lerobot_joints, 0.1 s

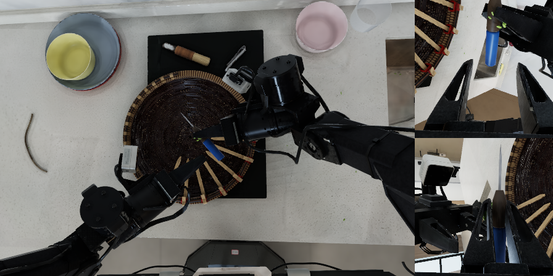R joints 32 114 -73 -10 50 32, 338 32 175, -9 94 -33, 23 -30 -92, 13. L joints -46 93 -22 -60 -3 -74, 280 45 189, 53 -75 -39, 23 -31 92, 42. Camera 297 -26 706, 6 9 -99, -6 -99 -10
{"right_j1.pos": 32.1, "right_j2.pos": 114.3, "right_j3.pos": -73.3, "right_j4.pos": -9.8, "right_j5.pos": 50.4, "right_j6.pos": 31.6, "right_grip.pos": 13, "left_j1.pos": -46.0, "left_j2.pos": 92.8, "left_j3.pos": -22.1, "left_j4.pos": -59.6, "left_j5.pos": -2.9, "left_j6.pos": -73.5, "left_grip.pos": 41}

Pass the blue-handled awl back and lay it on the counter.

{"right_j1.pos": 32.1, "right_j2.pos": 114.3, "right_j3.pos": -73.3, "right_j4.pos": -9.8, "right_j5.pos": 50.4, "right_j6.pos": 31.6, "right_grip.pos": 0, "left_j1.pos": -48.1, "left_j2.pos": 99.7, "left_j3.pos": -26.2, "left_j4.pos": -62.3, "left_j5.pos": -0.4, "left_j6.pos": -73.2, "left_grip.pos": 42}
